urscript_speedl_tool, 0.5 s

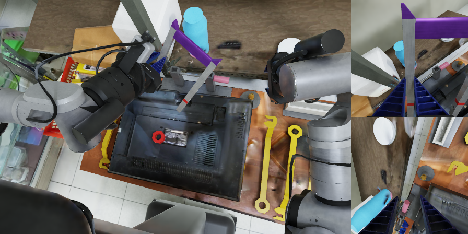R 133 663 271, -6 92 40, 4 40 -92, 44. L -145 537 307, 46 53 71, 71 27 -66, 16. Camera 854, -19 95 25, 98 20 0

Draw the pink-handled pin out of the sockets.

speedl(in_tool([-0.101, -0.015, 0.049, -0.07, -0.19, 0.29]), a=5) # right
rq_move(145) # right
speedl(in_tool([0.007, -0.020, 0.014, 0.19, 0.22, -0.21]), a=5) # left
rq_move(255) # left
